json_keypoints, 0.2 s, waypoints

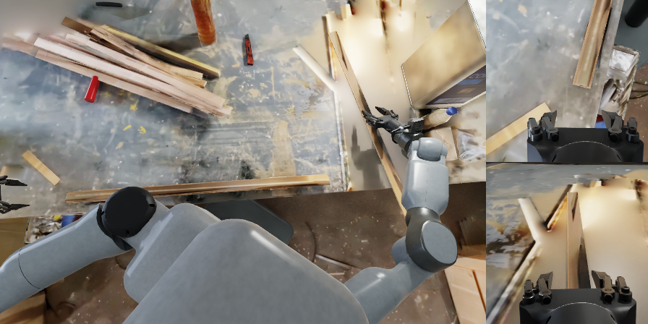R 795 -169 54, 53 62 -58, 76 -65 0, 63. L -216 674 161, 17 -13 -98, -60 -80 0, 72. Camera 111 12 972, 21 14 -97, 56 -83 0
{"right": {"points": [731.0, -243.0, 123.5, 763.1, -141.6, 54.1, 826.2, -195.5, 54.1]}, "left": {"points": [-236.4, 689.3, 278.1, -243.8, 637.3, 160.9, -189.1, 710.8, 160.6]}}

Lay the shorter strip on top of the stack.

{"right": {"points": [733.2, -255.7, 123.3, 767.6, -154.8, 54.1, 830.3, -211.3, 54.2]}, "left": {"points": [-236.5, 689.3, 278.1, -244.2, 637.1, 160.8, -189.0, 711.0, 160.6]}}
